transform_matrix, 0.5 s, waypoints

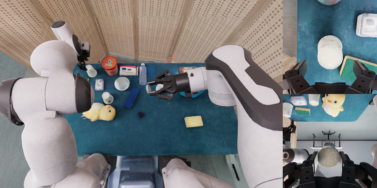R 375 -51 386, -7 91 -41, -100 -7 0, 37. L 658 416 123, 0 0 -100, -99 -17 0, 80. Camera 150 -13 871, 37 1 -93, 6 -100 1
right matrix: 0.029 -0.997 -0.068 0.375 -0.413 -0.074 0.908 -0.051 -0.910 0.002 -0.414 0.386; gripper: 0.037
left matrix: 0.165 -0.986 -0.002 0.658 -0.986 -0.165 -0.004 0.416 0.004 0.003 -1.000 0.123; gripper: 0.080

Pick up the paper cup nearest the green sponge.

right matrix: 0.032 -0.997 -0.065 0.376 -0.419 -0.072 0.905 -0.049 -0.908 -0.002 -0.420 0.385; gripper: 0.000
left matrix: 0.164 -0.987 -0.001 0.659 -0.987 -0.164 -0.003 0.414 0.003 0.002 -1.000 0.072
